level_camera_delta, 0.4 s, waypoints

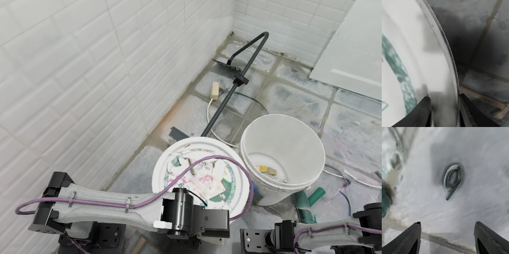R 545 952 58, -1 100 1, -6 1 -100, 48. L 19 699 114, 15 98 9, -18 12 -98, 23. Camera 1077, 1 84 55, 100 -2 0

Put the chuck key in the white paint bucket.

R504511489499499500501 L500500500500500500477
